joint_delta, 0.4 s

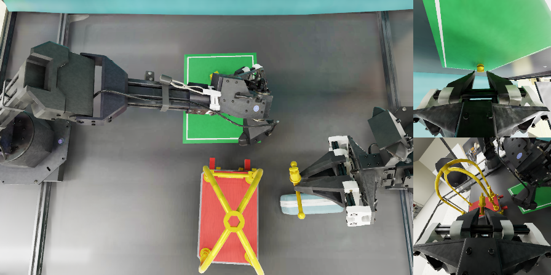R joints 28 -23 68 42 -33 1, -95 -141 179, -10 95 -31, 87 -6 -48, 8. L joints 4 49 -25 36 89 55, 159 0 39, 55 35 -76, -52 85 1, 30. Camera -134 3 680, 23 5 -97, 2 -100 -4

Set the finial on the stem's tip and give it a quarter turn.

R627585472580308338492 L500490501500500500501
